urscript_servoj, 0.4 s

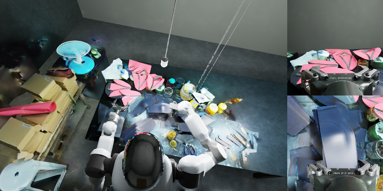R joints -34 49 -8 99 -28 -38 -70, 541 -195 115, 39 23 -89, 92 -18 35, 95. L joints 84 -77 -34 -116 -11 25 5, 548 226 200, 96 -14 -24, -15 -99 -2, 102. Camera -81 1 1346, 52 4 -86, 9 -100 1
servoj([-0.5886, 0.8496, -0.1382, 1.7227, -0.4839, -0.6701, -1.2207]) # right
rq_move(18) # right
servoj([1.4689, -1.3430, -0.5997, -2.0302, -0.1963, 0.4346, 0.0808]) # left
rq_move(0) # left

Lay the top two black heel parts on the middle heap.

servoj([-0.6106, 0.8819, -0.1209, 1.6570, -0.5168, -0.6393, -1.1934]) # right
rq_move(49) # right
